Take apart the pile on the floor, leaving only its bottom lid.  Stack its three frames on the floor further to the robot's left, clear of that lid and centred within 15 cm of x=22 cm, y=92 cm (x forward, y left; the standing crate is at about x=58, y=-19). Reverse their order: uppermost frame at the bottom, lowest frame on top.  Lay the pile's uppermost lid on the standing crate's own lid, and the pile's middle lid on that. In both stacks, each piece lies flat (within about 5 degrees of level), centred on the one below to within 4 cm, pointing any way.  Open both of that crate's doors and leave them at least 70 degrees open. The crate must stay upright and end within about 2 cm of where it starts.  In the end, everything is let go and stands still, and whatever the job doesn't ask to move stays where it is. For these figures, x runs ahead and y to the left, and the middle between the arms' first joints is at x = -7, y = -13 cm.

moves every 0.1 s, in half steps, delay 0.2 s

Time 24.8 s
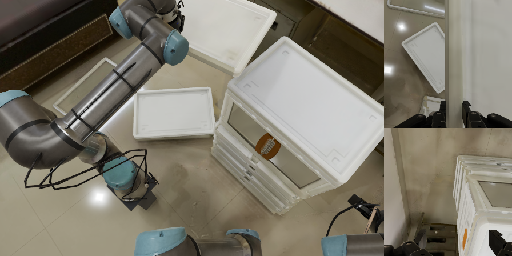C566 R624683276534587536426500567087 L492682419512597520552477582025

L672500356500516500490
L673502355500516500490
L673502355500516500490
L673502355502516499490
L673502355502516499490
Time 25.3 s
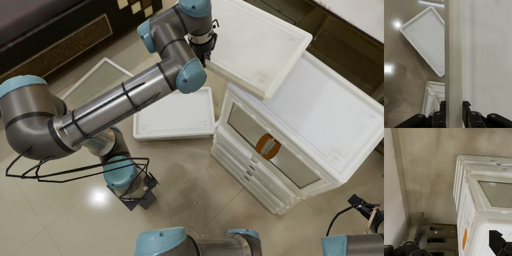C566 R624683276534587536426500567087 L518683398513597519559477578025

L673502355502516499490
L675502354502516499490
L675502354500516500490
L675504354500516500490
L675504354500516500490
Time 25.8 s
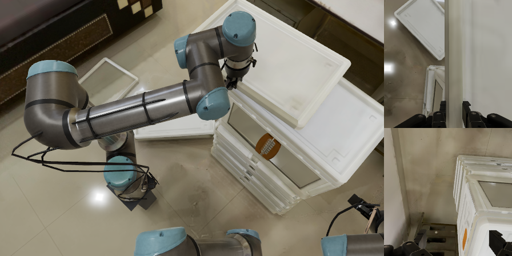C566 R624683276534587536426500567087 L545683377515597519565476572025

L663514362500514500490
L653524368502512499490
L630544383502508499490
L612560396
L580570424
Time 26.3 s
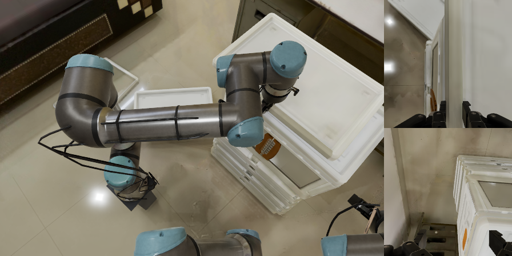C566 R624683276534587536426500567087 L569686356516597518570476567025

L552574448
L529566470
L514556484
L506538491
L504522495
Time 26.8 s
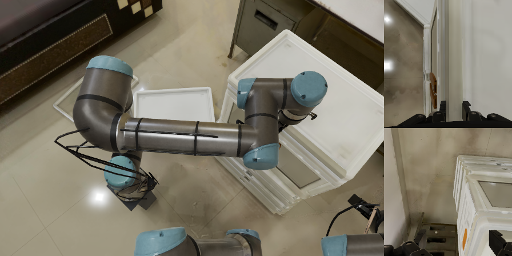C566 R624683276534587536426500567087 L579696347516597518571476566025

L502512496
L502506499
hold
hold
hold
